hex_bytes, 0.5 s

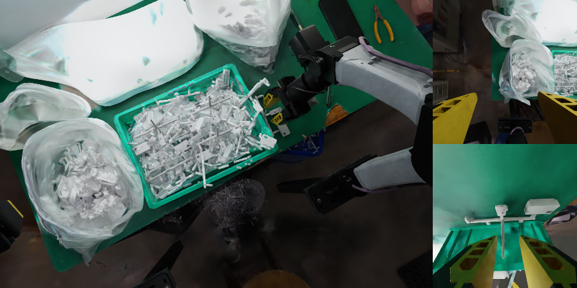R 144 699 200, -50 82 -27, 41 -5 -91, 34. L -377 450 -59, -23 89 40, 87 0 49, 94. Camera 749, 0 99 17, 100 0 0

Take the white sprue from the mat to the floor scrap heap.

80380A8C080A7F77FCA52800800800800800800000
